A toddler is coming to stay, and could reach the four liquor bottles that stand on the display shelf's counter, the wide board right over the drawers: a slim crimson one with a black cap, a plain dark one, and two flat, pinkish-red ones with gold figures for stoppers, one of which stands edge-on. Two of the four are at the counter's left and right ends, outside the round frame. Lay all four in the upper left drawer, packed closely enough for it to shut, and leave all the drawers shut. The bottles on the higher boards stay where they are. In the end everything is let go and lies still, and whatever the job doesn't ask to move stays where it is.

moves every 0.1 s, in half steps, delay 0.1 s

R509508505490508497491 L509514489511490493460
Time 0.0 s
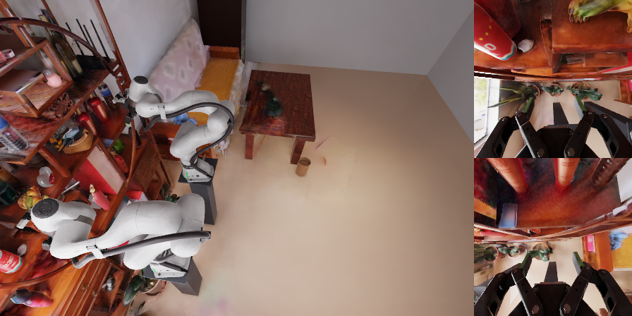C551 R334742521451587507516501599090e480699483 L308747342456589509515498599091e456697334

R519518511481518496491 L519530479522480485460
R528530519472526493492 L529546470535468476460
R534538524464532491500 L532556468541462468461
R537544528458538489500 L532564468546458464471
R536546530456540488500 L529568470547456462481
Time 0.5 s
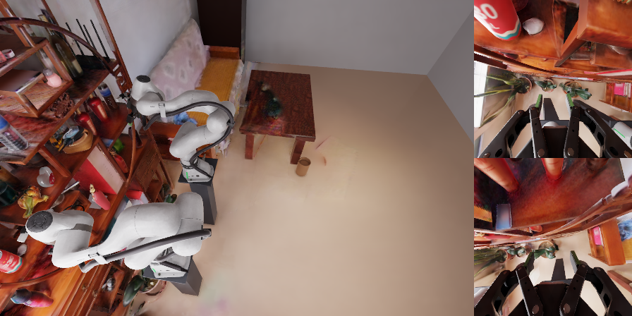C551 R338747524454589500531516594081e480699481 L313754337465592519497479598047e455696335

R533550531452542486500 L523574472551456460492
R530554531451544485500 L519578472552454458500
R528558532449546484500 L513582473551454456500
R525562533447548483500 L509584473551454456500
R522564534444550484500 L503586474549454455500
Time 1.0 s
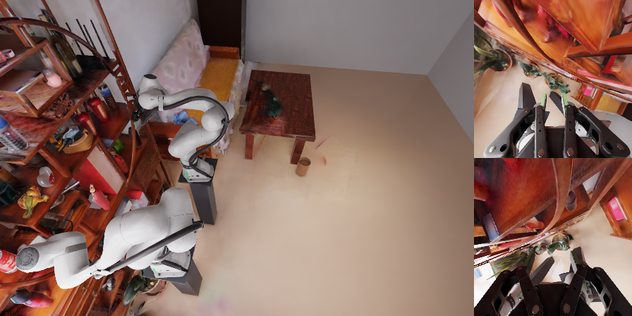C551 R344757530458590485556538574081e475695480 L318770332479589540463455581039e445688335

R520566533444550484500 L500586472550454453500
R518568533443552486500 L496586470549454455500
R513568533443552486500 L491586467549454455500
R510570536443554486500 L487588470548452456500
R504570537445556487500 L485588470547452458500
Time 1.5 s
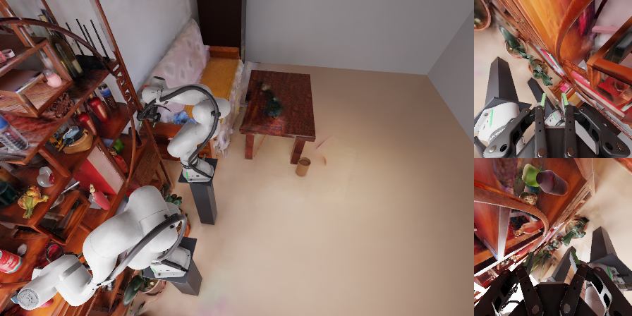C551 R348769535457584467577553536081e467687483 L319786327484577562430447548039e425678330

R498570540447558488500 L482592471545452461500
R494570543449560489500 L482594471544450463500
R489570542450560487500 L481596468542450467500
R486570540451560488500 L482600467540448470500
R480568539451560488500 L482602464537448473500
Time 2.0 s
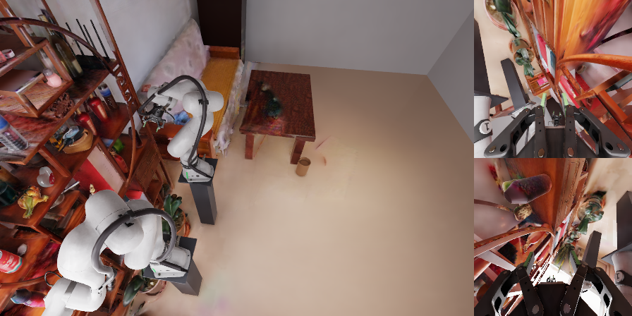C551 R348782540448574458584552488081e456680491 L318802324473559576410456502039e395674326

R474568538453560489500 L482606464535446476500
R470566536455560490500 L483610462534446478500
R468566535458560489500 L484612460533444482500
R467562534459560490500 L484614460533444487500
R468560532462560490500 L481614461532444488500
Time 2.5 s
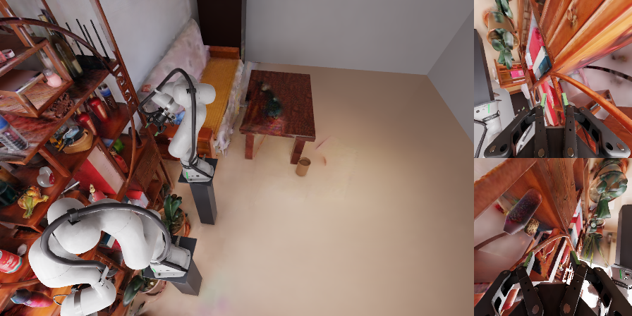C551 R343793546434564460572540443081e444676500 L315819320451546574413474458039e362683324

R467558529464560491500 L480610463532446493500
R466556527466560492500e418488531 L477608464530446496500
R468550523466560494500e423490525 L474602462528448500500
R469548521471558495500 L472600461527450502500
R470544520474556497500 L468594459525456505500
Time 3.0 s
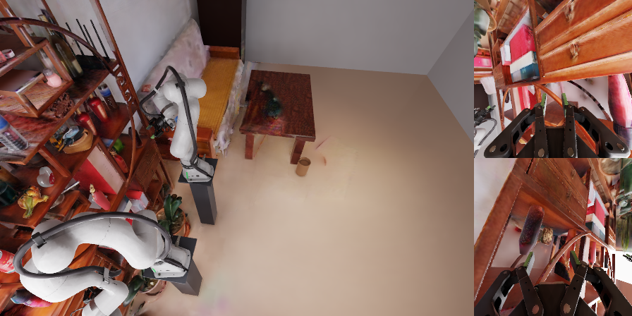C551 R336801550422557474544521413081e432674506 L312838314428536560433490426039e341702313

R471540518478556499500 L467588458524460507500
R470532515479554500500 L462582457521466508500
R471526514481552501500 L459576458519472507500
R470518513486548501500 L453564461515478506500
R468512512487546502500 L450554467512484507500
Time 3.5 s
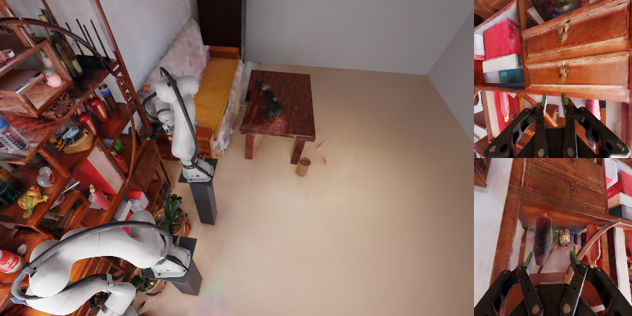C551 R330806553416553495510507401081e423673508 L307852307416528546451498413039e334719302

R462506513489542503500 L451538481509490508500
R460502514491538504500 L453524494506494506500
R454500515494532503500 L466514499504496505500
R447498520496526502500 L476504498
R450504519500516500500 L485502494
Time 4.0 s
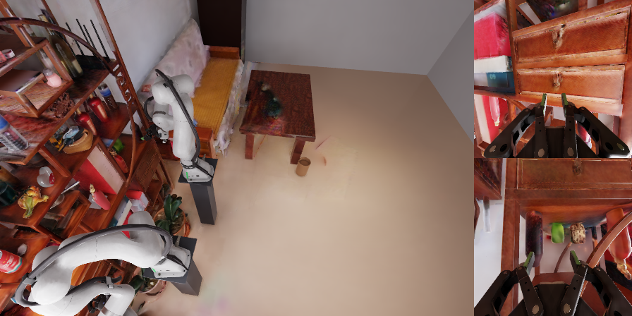C551 R323806554414550512486499401081e417673507 L301857307414525545454500411039e333726300

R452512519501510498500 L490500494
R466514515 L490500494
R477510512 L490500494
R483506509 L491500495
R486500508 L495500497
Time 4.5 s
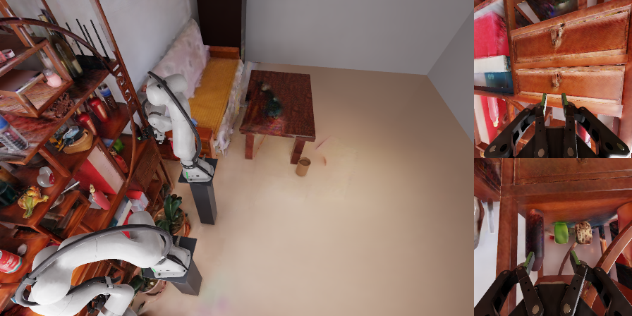C551 R318807555415551515482500402081e411673506 L300857306414525544454500411039e333726299

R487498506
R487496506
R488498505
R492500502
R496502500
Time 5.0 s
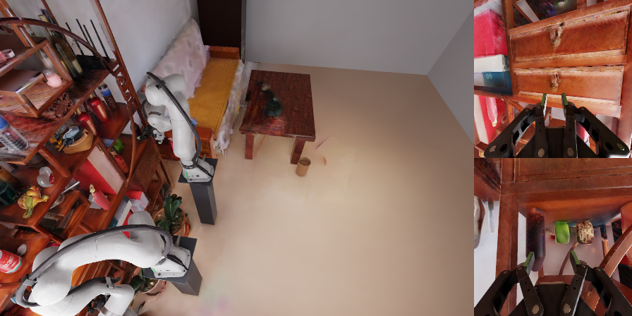C551 R317807556415550516481500402081e409673506 L299858306413524544455500411039e333727299

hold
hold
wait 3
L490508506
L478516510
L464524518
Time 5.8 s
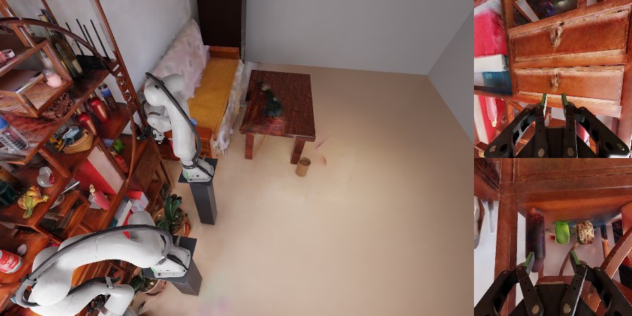C551 R317807556415551516481500402081e408673506 L298858306413523543455500410039e332727299

L456530523
L455532525
L456532523
L466526519499502495500
L472522516497502494500
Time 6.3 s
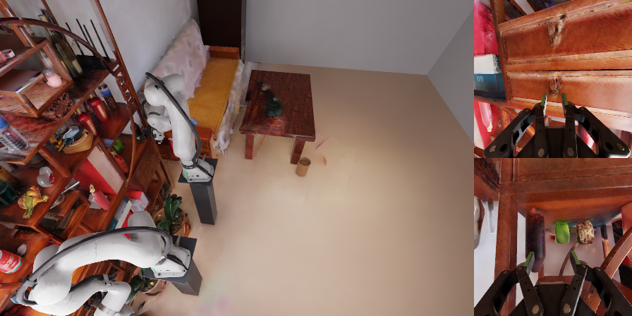C551 R317807556415551516481500402081e408673506 L291860310412521543456500410039e331729300

L484518512497502494500
L493516508498502492500
L500514504500504493500
L502512504499504495500
L502512504499504495500
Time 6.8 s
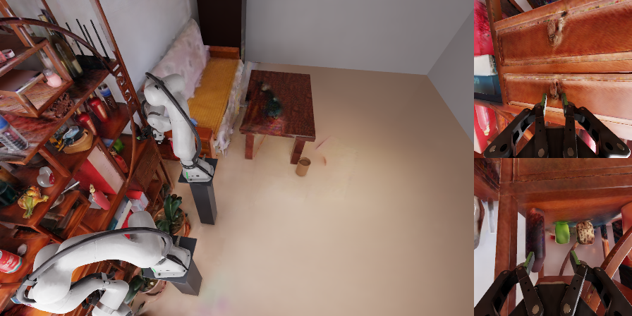C551 R317807556415551516481500402081e408673506 L288861311412521543456500410039e330730301

L502512504497504494500
L502510504499502495500
L502506504
hold
hold
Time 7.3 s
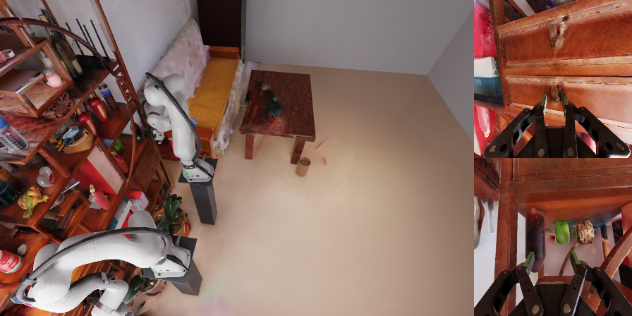C551 R317807556415551516481500402081e408673506 L288863312413524544455500411039e330730302

hold
hold
hold
hold
hold
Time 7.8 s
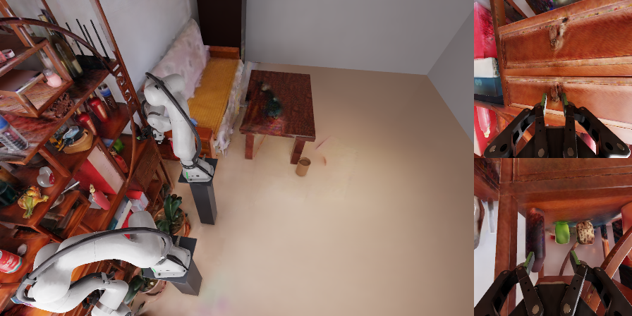C551 R317807556415550516481500402081e408673506 L288863311413524543455500411039e330730302

hold
R526514492507486492494 L499498502500500500462
R549528482512472486494 L500498500500500500462
R570538478519460479494 L500498500500500500465
R584542479523452476500 L500498500500500500475
R585540480528444475500 L511498502500502500484
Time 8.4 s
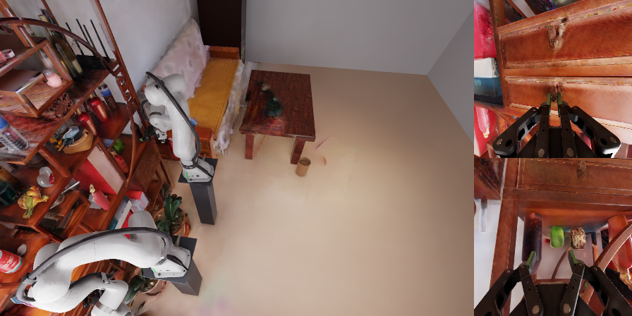C551 R323811553418556505499507400075e409673507 L288863311413524543456500410017e330730302

R583538483533440475500 L521498500500502500483
R580534489536434474500 L546498496500502500483
R578532489538430474500 L571498493
R576530496539426472500 L609498487
R573526501541422473500 L635498483
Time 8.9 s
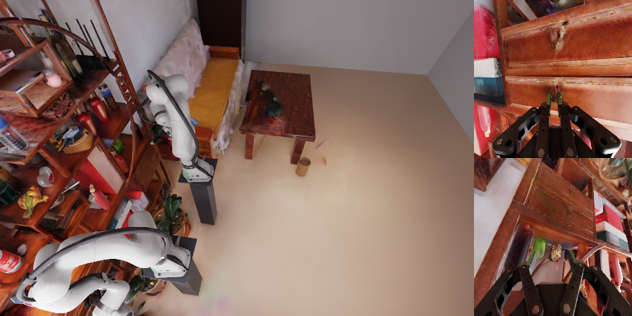C551 R337818550431571484542522412074e411673508 L293863310413525543456501410017e331730300

R571524509540420475500 L654498481
R568522514542418476500 L663498478
R567520520542416476500 L663498478
R564520521540412475500 L660498479
R560518523540410475500 L647498481
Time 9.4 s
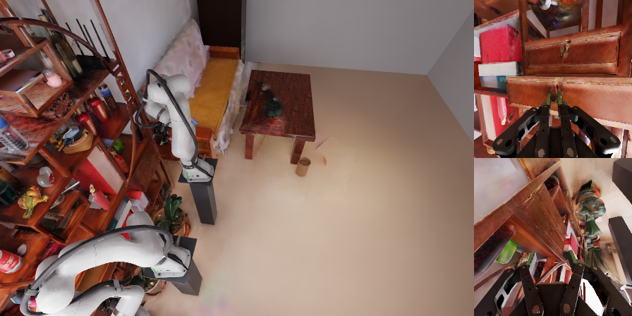C551 R349822550454585473581527448074e413673508 L316863307414526544455501411017e335734293

R559518525537410475500 L635498483
R557516526537410475500 L609498487
R554516527536408474500 L591498490500500507490
R551516527533408475500 L568498493500500507490
R550514526531408474500 L556498495500502507490
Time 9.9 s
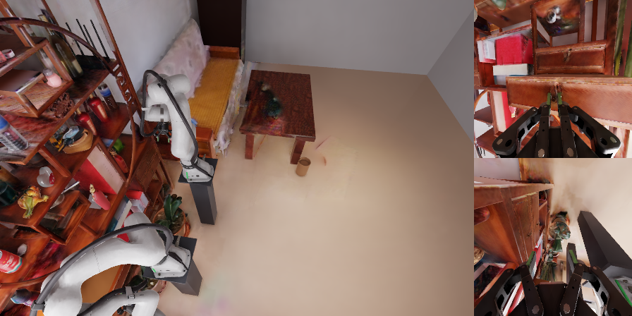C551 R360825554489597477598514513074e413673508 L338863303413527542456501410017e341739284

R548516525529406473500 L540498498500502507490
R548516525528406472500 L540498498500504504490
R543518525526408471500 L540498498
R540520523524408470500 L540498498
R535520523524408470500 L540498498
